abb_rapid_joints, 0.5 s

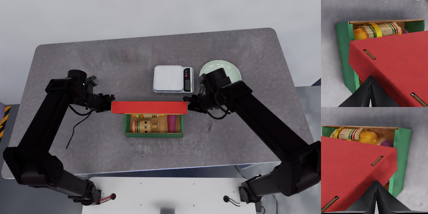R joints 22 92 73 -47 -29 29, 312 -91 157, 13 59 -79, 2 -80 -60, 0. L joints 0 96 80 -66 37 2, 326 201 156, 7 -61 -79, -11 -79 60, 0. Camera 0 -14 878, 41 4 -91, -2 -100 -5
T_ROB_R: MoveAbsJ [22.1,92.1,72.8,-46.5,-29.3,29.2], vmax, fine, tool0;
T_ROB_R: g_MoveTo 0.0;
T_ROB_L: MoveAbsJ [-0.4,95.8,79.5,-66.2,36.9,2.3], vmax, fine, tool0;
T_ROB_L: g_MoveTo 0.0;

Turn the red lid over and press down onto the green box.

T_ROB_R: MoveAbsJ [27.3,80.9,56.2,-21.5,-18.5,26.9], vmax, fine, tool0;
T_ROB_L: MoveAbsJ [0.9,82.0,58.7,-36.8,41.3,3.2], vmax, fine, tool0;
